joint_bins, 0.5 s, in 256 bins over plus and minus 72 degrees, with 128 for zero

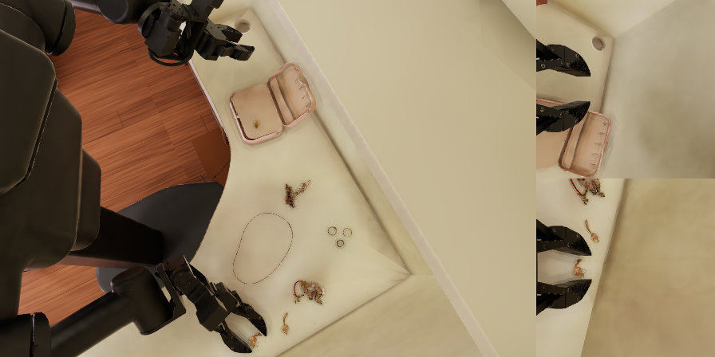R joints 32 -15 23 -118 -26 -5 -73, 276 -306 18, 55 -67 -50, -77 -64 0, 42. L joints 44 46 25 -149 92 27 73, 322 393 164, 60 37 -70, 53 -85 0, 44. Camera 323 -175 876, 3 28 -96, 99 -11 0

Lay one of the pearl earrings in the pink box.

127 127 129 129 127 127 126 0 128 128 128 128 128 128 128 106
